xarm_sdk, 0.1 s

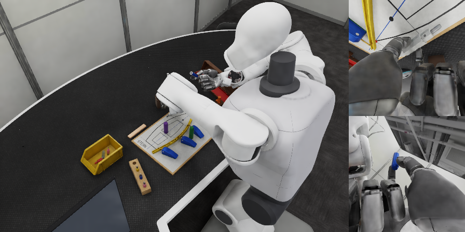R 446 -118 276, 6 79 61, -49 -51 71, 12, tips -48 -86 192, -46 -105 192, -28 -79 95, -8 -80 88, 11 -87 81. L 513 -32 46, -6 -1 -100, 100 1 -6, 17, tips -46 86 188, -47 114 190, -26 85 90, -5 87 85, 13 92 75. Camera -201 729 1111, 47 -50 -73, -73 -68 0
right.set_servo_cartesian([446.0, -118.0, 276.1, 49.4, 20.9, 158.6])
right.set_gripper_position(105)
right.move_thumb(-47.9, -86.1, 192.5)
right.move_index(-45.9, -105.1, 192.5)
right.move_middle(-28.1, -78.8, 94.6)
right.move_ring(-7.5, -80.3, 88.3)
right.move_little(11.3, -86.5, 80.8)
left.set_servo_cartesian([512.5, -32.3, 46.1, -176.5, 0.6, 90.4])
left.set_gripper_position(151)
left.move_thumb(-46.1, 86.1, 187.9)
left.move_index(-46.7, 114.4, 190.0)
left.move_middle(-26.5, 84.7, 90.4)
left.move_ring(-5.0, 87.2, 84.7)
left.move_little(12.6, 92.4, 75.1)

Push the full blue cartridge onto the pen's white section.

right.set_servo_cartesian([445.7, -117.9, 275.9, 49.4, 20.9, 158.7])
right.set_gripper_position(0)
right.move_thumb(-47.9, -86.0, 192.5)
right.move_index(-45.8, -104.9, 192.4)
left.set_servo_cartesian([514.3, -31.4, 85.0, -172.5, 8.4, 93.6])
left.set_gripper_position(0)
